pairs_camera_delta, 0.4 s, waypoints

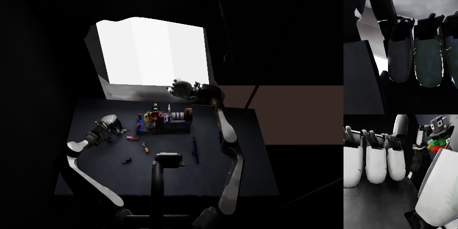R 22 -132 1186, -45 24 86, 87 34 36, 58, tips 28 115 72, 31 33 77, 19 75 5, 35 73 -7, 50 72 -24. L -308 98 1292, 86 19 48, -17 -78 60, 10, tips 39 -95 65, 37 -58 67, 19 -76 8, 34 -74 -5, 46 -74 -24. Camera 1137, 2 -57 -82

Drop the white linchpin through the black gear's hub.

R: position x=+0 y=+0 z=+0 grip=+6 thumb thumb_x=+0 thumb_y=+0 thumb_z=+0 index index_x=+0 index_y=+0 index_z=+0 ring ring_x=+0 ring_y=+0 ring_z=+0 | L: position x=+5 y=-27 z=-35 rotation rx=+0.4 ry=+0.1 rz=+1.0 grip=-10 thumb thumb_x=+0 thumb_y=+0 thumb_z=+0 middle middle_x=+0 middle_y=+0 middle_z=+0
